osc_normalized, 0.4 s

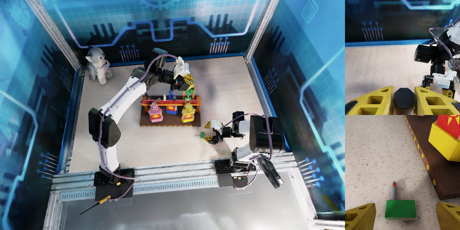R 186 -187 35, 23 88 -42, 97 -24 3, 57. L 318 -105 315, -10 -93 -36, -100 9 2, 17. Camera -185 9 982, 46 -2 -89, -9 -100 -2

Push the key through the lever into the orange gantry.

[-0.022, 0.038, -0.060, 0.004, 0.015, 0.006, -0.23, 0.000, 0.000, 0.000, 0.000, 0.000, 0.000, 0.68]
